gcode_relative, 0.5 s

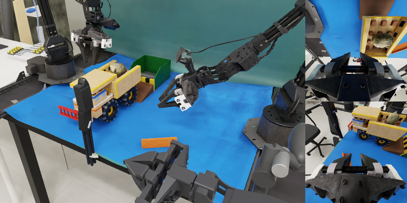R -141 -126 126, -34 78 -52, 91 41 1, 29. L -92 194 183, -16 2 -99, -1 -100 -2, 34. Camera -777 -448 546, 75 42 -51, 49 -87 0

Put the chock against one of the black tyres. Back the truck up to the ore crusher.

T1 G91 G1 X-16.2 Y-42.2 Z-25.3 A2.0 B1.4 C6.0 S27.8
T2 G91 G1 X-0.7 Y-16.2 Z-0.2 A-0.2 B-1.1 C-0.1 S34.0
